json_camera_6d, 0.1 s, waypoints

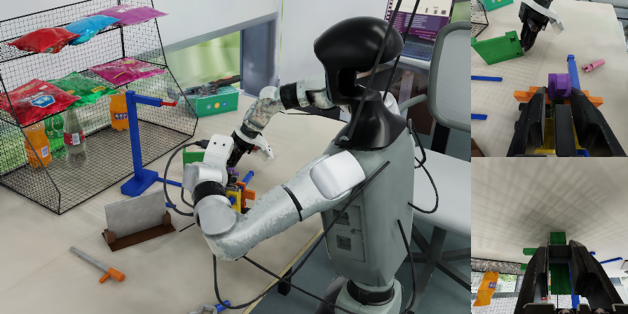R -22 18 1359, -50 76 42, 1 49 -87, 22. L -13 45 1140, 33 5 94, 93 18 -33, 24. Camera 710, 0 -87 -49
{"right": {"position": [-0.022, 0.018, 1.359], "rotation": [0.867, 0.431, 0.249, 0.008, 0.488, -0.873], "gripper": 0.022}, "left": {"position": [-0.013, 0.045, 1.140], "rotation": [0.182, -0.983, -0.014, 0.926, 0.176, -0.334], "gripper": 0.024}}

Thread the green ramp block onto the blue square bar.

{"right": {"position": [-0.022, 0.019, 1.359], "rotation": [0.864, 0.438, 0.247, 0.005, 0.484, -0.875], "gripper": 0.000}, "left": {"position": [-0.014, 0.046, 1.139], "rotation": [0.181, -0.983, -0.012, 0.926, 0.174, -0.334], "gripper": 0.036}}
